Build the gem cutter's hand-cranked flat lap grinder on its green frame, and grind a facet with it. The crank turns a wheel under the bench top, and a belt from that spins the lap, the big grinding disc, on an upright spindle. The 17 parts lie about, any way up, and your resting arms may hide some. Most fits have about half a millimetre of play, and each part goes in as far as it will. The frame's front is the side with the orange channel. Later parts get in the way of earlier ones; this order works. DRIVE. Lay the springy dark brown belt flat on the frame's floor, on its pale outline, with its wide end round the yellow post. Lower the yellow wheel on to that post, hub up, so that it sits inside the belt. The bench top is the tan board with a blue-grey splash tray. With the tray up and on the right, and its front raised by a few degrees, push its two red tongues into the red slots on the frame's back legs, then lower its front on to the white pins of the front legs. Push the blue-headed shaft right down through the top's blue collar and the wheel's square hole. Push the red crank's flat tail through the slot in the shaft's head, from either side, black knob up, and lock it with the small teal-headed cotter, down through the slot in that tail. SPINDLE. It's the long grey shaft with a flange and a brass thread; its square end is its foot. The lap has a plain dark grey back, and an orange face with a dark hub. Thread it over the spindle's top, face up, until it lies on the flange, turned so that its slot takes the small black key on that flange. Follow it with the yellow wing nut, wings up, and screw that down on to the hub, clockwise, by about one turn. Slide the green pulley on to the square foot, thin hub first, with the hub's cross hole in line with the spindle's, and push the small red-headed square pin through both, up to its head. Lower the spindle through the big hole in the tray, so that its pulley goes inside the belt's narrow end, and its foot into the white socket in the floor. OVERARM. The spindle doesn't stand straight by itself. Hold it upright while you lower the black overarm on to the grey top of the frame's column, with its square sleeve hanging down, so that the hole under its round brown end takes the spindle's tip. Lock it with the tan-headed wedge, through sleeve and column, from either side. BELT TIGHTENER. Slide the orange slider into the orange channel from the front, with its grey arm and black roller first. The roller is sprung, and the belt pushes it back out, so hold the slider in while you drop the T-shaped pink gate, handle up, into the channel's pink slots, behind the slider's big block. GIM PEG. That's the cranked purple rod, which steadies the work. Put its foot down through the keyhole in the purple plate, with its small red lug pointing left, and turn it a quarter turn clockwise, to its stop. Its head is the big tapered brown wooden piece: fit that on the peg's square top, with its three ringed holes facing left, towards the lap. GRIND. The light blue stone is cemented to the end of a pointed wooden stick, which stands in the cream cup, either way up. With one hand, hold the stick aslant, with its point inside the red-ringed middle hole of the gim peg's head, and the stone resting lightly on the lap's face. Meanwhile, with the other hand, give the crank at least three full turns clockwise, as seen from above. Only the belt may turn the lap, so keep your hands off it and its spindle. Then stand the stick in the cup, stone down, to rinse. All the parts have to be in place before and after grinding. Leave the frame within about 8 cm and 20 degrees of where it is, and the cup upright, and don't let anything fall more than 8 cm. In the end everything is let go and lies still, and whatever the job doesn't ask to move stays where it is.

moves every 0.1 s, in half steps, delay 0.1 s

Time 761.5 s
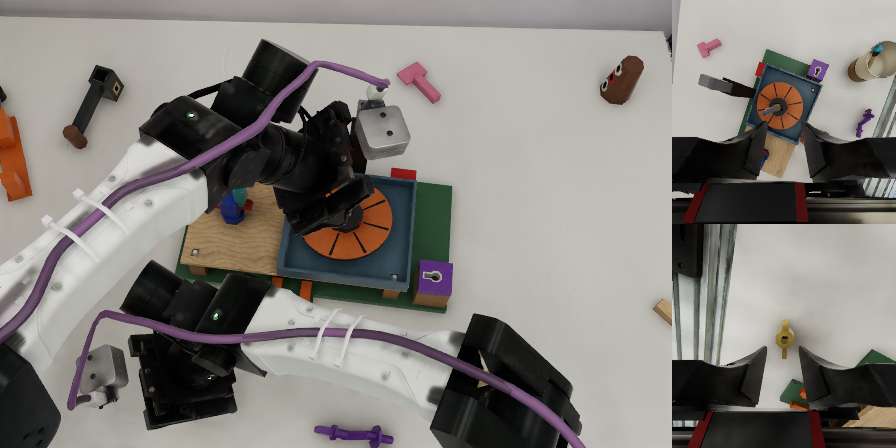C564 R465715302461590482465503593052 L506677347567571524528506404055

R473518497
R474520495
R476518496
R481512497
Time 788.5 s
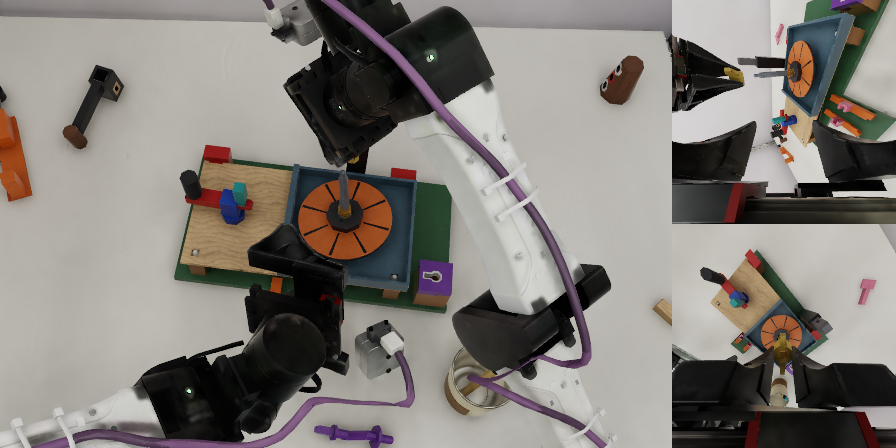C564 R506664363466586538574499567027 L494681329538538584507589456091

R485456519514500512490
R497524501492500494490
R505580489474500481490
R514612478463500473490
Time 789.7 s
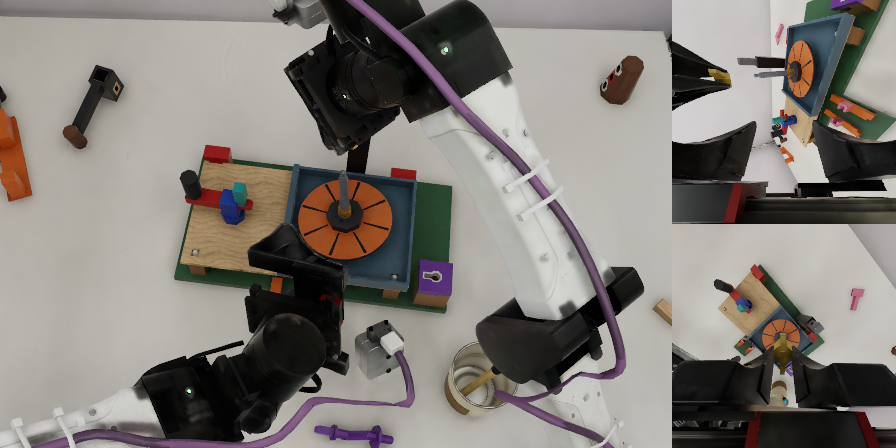C564 R507664362467587536574499567027 L494681329538538584507589456091

R519556474481500485490
R517554478483500489490
R515552481485500490490
R513548487490502493490
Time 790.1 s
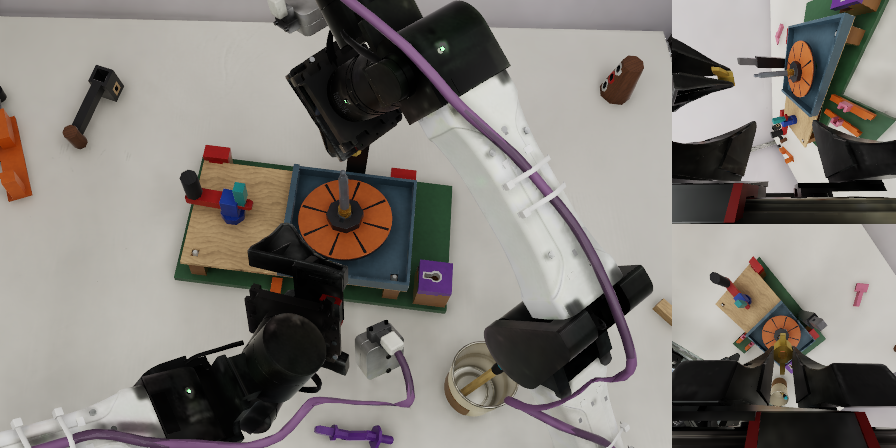C564 R508665361469589534574500567027 L494681329538538584507589456091

R513544494492502497490
R515546496494502498490
R516544498496504499490
R514548497494504501490
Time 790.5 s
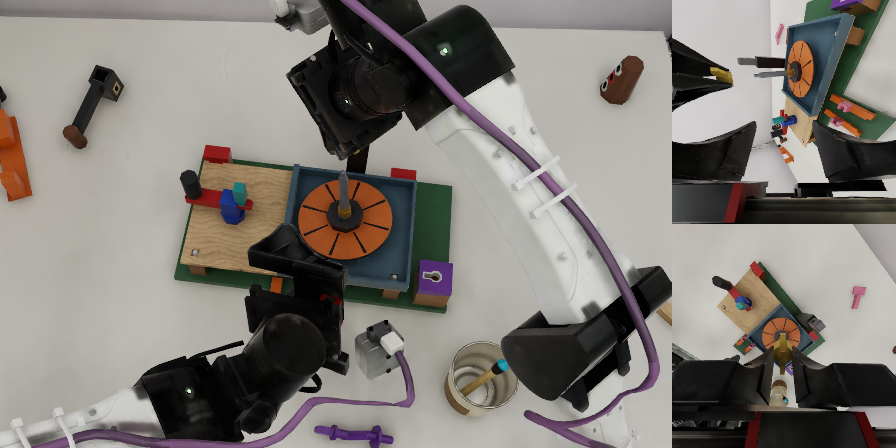C564 R507664361467587537574499567027 L494681329538538584507589456091

R514550493491502499490
R517556489488502497490
R519562486486502493490
R523568484482502491490
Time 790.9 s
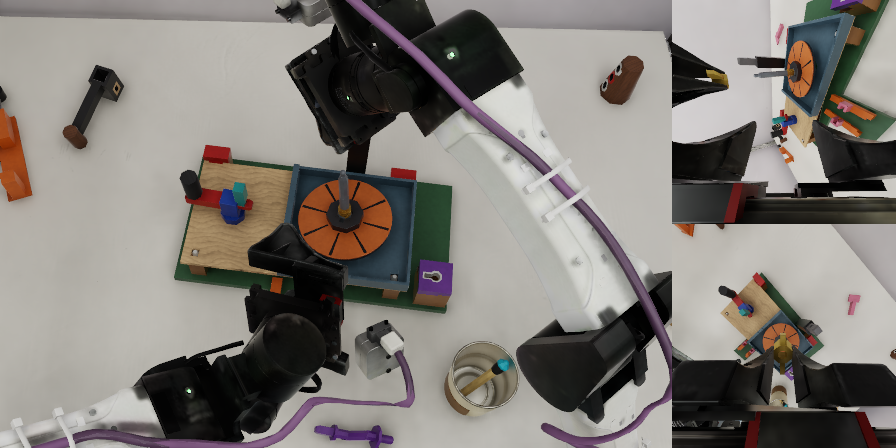C564 R506662363463583541574499567027 L494681329538538584507589456091

R523568479481502489490
R523566479481502489490
R521570480481502489490
R514578478478500486490
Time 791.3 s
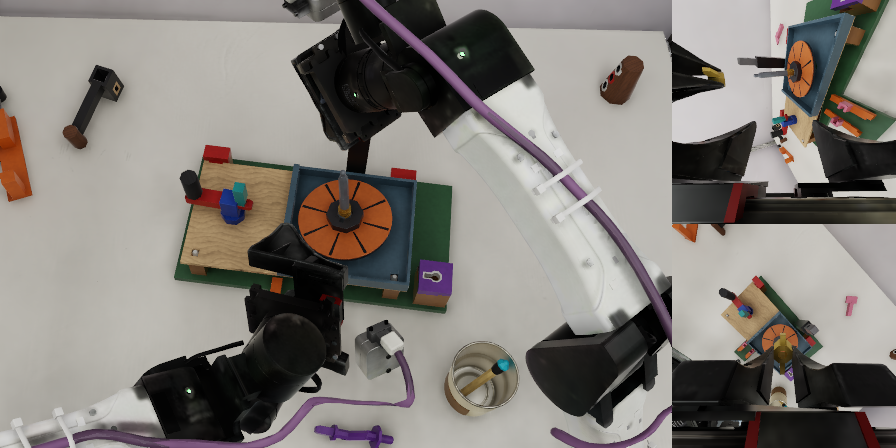C564 R507660363462582543574500567027 L494681329538538584507589456091

R511584481478500486490
R507582483478500486490
R507576483480500487490
R506554487485500490490
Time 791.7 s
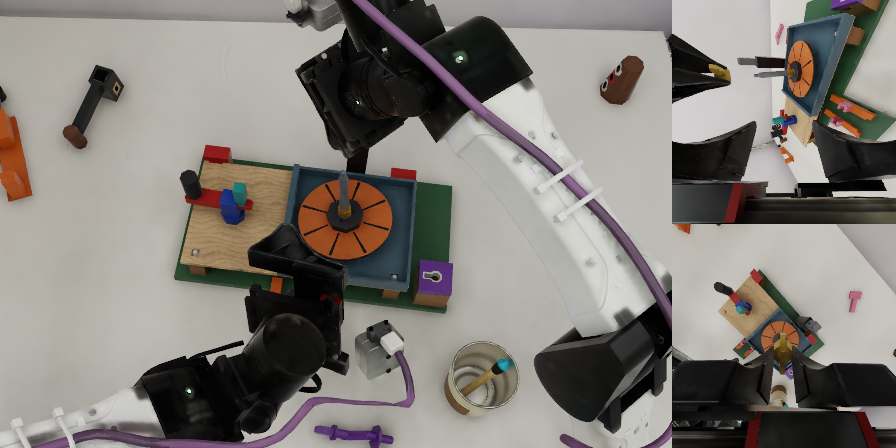C564 R509665362464585539574500567027 L494681329538538584507589456091

R504538491488500492490
R502524494493500496490
R501520496493500496490
R501520496493500496490
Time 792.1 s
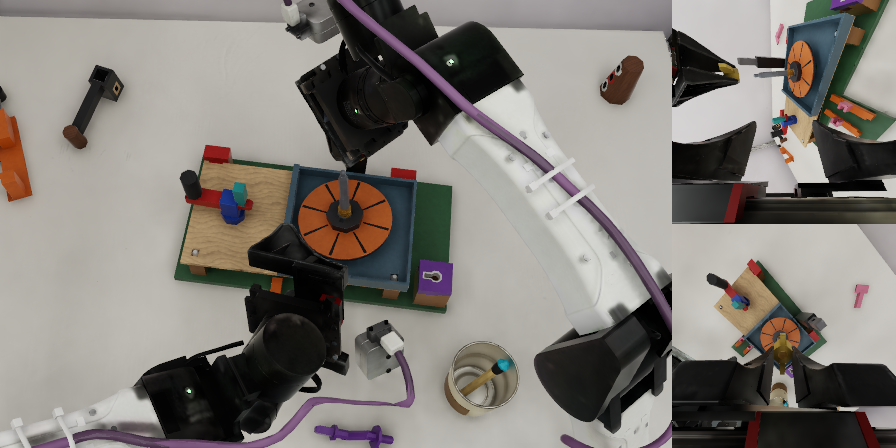C564 R509668361466586537574501567027 L494681329538538584507589456091

R499514497
R501512498
R501508498
hold
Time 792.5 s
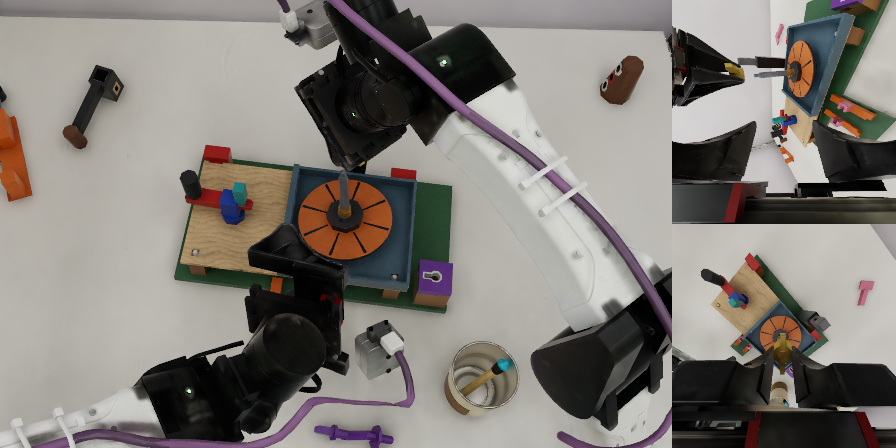C564 R509670361467588535575501567027 L494681329538538584507589456091

R500492500
R499488502
R499488502
R499490502
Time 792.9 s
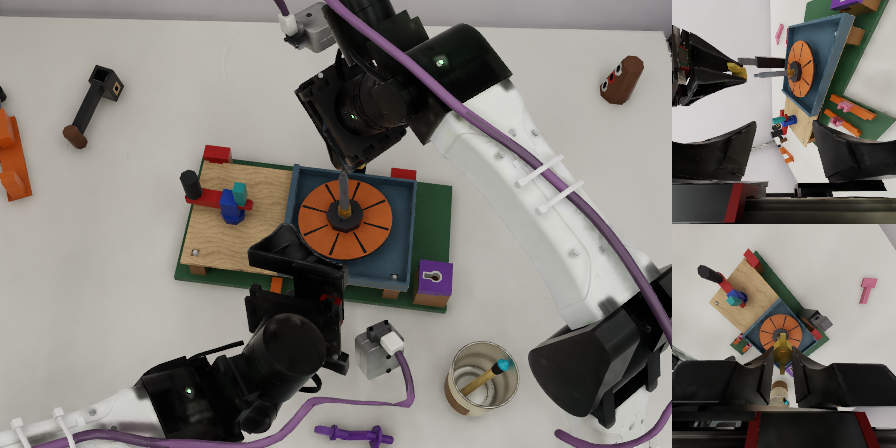C564 R509671361468588534575501567027 L494681329538538584507589456091

R500494500
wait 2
R499504494499500497490
R498510492498498496490
R498514489497498493490
R499518487496498492490
R498522484495498489490
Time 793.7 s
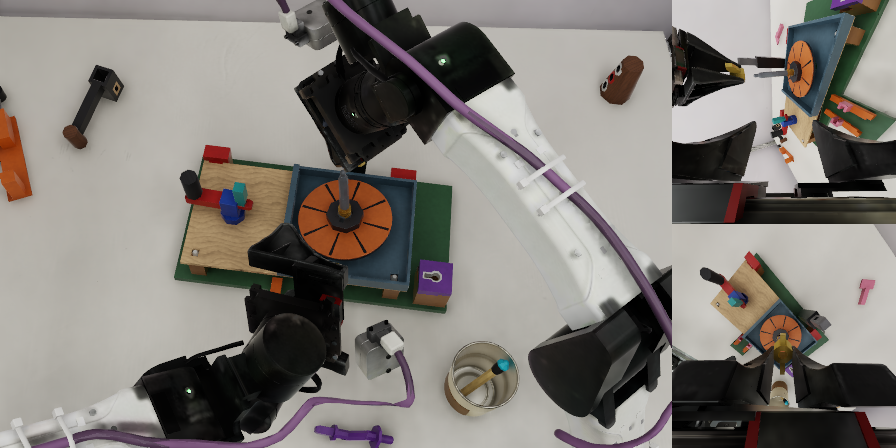C564 R509670361468588534575501567027 L494681329538538584507589456091

R497526483495496489490
R497524486495496489490
R500524493497498491490
R503524495497500491490
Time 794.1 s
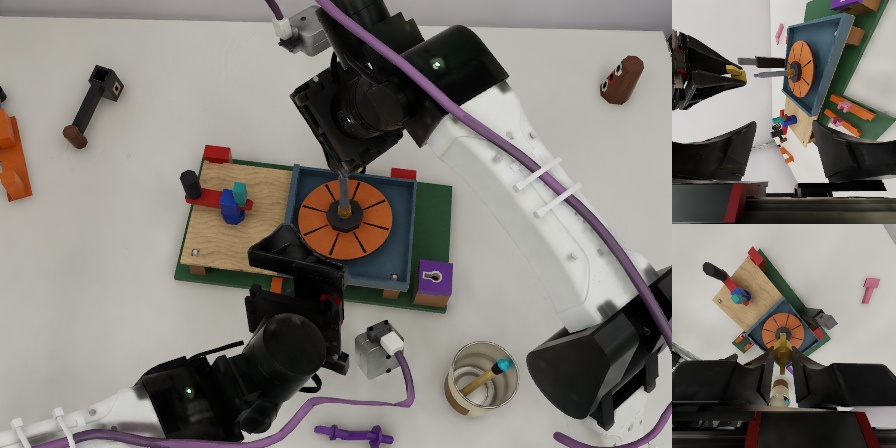C564 R508671358468589533574502568027 L494681329538538584507589456091

R504522498497500493490
R504520498497500493490
R502520497497500493490
R502520497497500493490
R502520497497500493490
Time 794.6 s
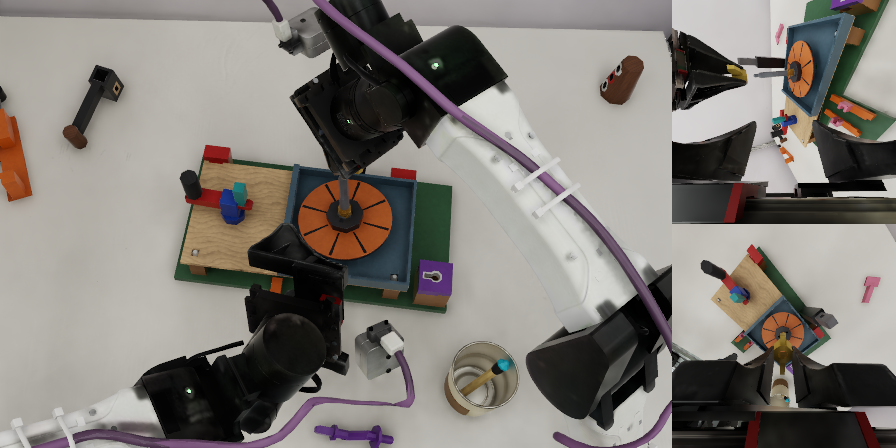C564 R509671359469589533574501568027 L494681329538538584507589456091

R501516498
R500508500
hold
hold
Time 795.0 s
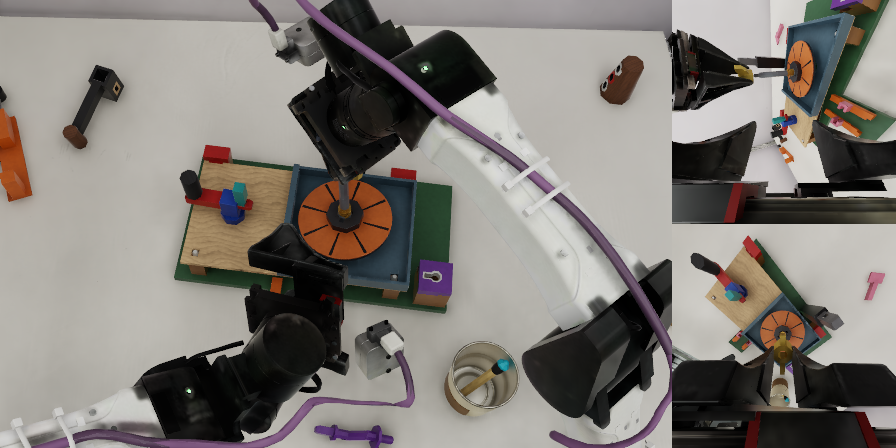C564 R509674358472591531574500567027 L494681329538538584507589456091

R500494500
R500494500
R500494500
R500494500
R499494502
R499494502
R499494502
R499494502
R499494502
R499494502
R499494502
R499496502
